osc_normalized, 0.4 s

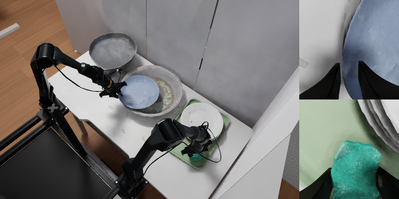R 319 -436 19, 0 0 -100, 88 -47 0, 56. L 289 80 87, 33 -21 -92, 76 -52 38, 23. Camera -173 -561 1198, 42 37 -83, 66 -75 0

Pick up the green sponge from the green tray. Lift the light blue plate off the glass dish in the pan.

[0.000, 0.000, 0.000, 0.000, 0.000, 0.000, 0.19, -0.002, -0.003, 0.001, 0.009, 0.009, -0.002, 1.00]
